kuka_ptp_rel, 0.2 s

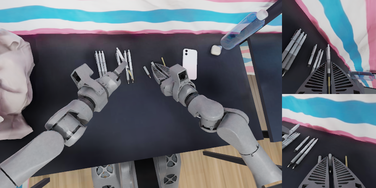R joints -51 -33 -30 -107 53 -52 -22, 513 -80 28, 72 29 -63, 37 -93 0, 10. L joints -10 61 112 -109 -154 -10 7, 510 64 95, 65 -54 -53, 22 -53 82, 9. Base. Camera 259 126 779, 18 -17 -97, -13 -98 14

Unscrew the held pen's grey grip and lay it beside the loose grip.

R: PTP_REL {A1 -0.03, A2 0.00, A3 -0.35, A4 0.46, A5 -0.46, A6 0.72, A7 0.33}
R: GRIP(0.0)
L: GRIP(0.0)
